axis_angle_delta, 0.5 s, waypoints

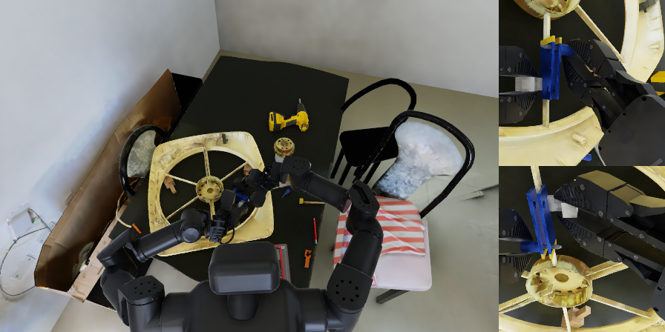R 544 26 90, 25 59 -77, 29 71 64, 15. L 464 11 69, 66 -27 -70, -37 -93 0, 18. Camera -105 -22 1185, 57 -1 -82, -4 -100 -2

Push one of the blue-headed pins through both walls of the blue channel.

right position: -0.1 0.1 0.0; rotation: 0.18 0.29 -0.94 0.1; gripper: 3.6
left position: 0.0 0.0 0.0; gripper: 0.0
